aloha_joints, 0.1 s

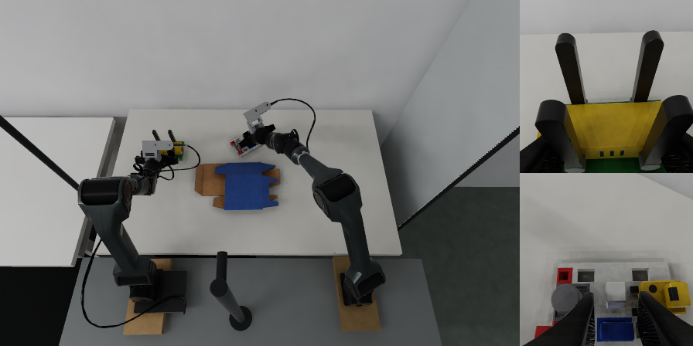R joints 27 129 -96 19 21 -25, 510 25 72, 53 39 -75, 59 -81 -1, 33. L joints 2 106 -38 6 -39 -4, 441 335 68, 88 0 -47, 0 -100 1, 68. Camera -160 -27 1014, 48 1 -88, 3 -100 0
[0.037, 1.857, -0.658, 0.102, -0.674, -0.072, 0.72, 0.463, 2.244, -1.683, 0.334, 0.367, -0.435, 0.35]

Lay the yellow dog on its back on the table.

[0.037, 1.857, -0.658, 0.102, -0.674, -0.072, 0.43, 0.469, 2.279, -1.706, 0.352, 0.329, -0.454, 0.34]
